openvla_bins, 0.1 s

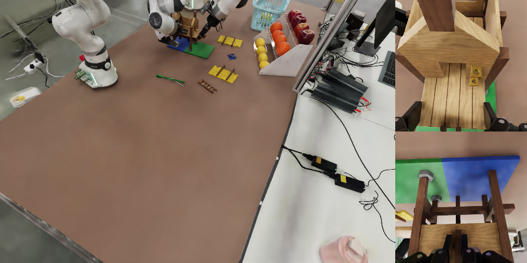R -99 -624 1321, 28 -29 91, -92 -36 17, 14. L 19 -617 1360, -57 32 76, 35 -73 58, 79. Camera 862, 6 -57 -82

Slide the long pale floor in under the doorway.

128 128 128 128 128 128 39 127 128 128 128 128 128 192
